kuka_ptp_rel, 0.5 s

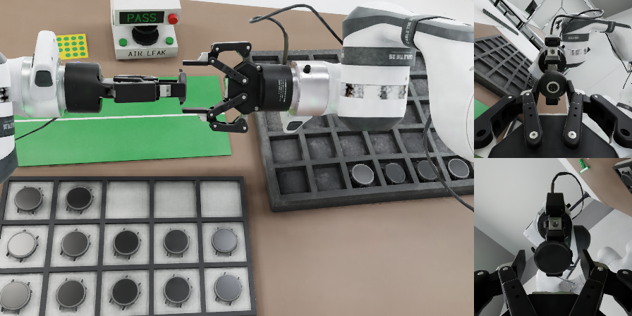R joints 7 12 4 -125 96 96 -2, 500 -36 235, -6 100 1, -70 -4 -71, 70. L joints -21 9 -4 -127 -108 107 94, 497 -23 234, 6 -100 0, -71 -4 71, 46. Camera 3 -1 858, 51 -15 -85, -4 -99 15

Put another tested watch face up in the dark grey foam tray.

R: PTP_REL {A1 0.01, A2 0.00, A3 0.02, A4 -0.07, A5 0.02, A6 0.02, A7 -0.05}
R: GRIP(69.6)
L: GRIP(5.9)
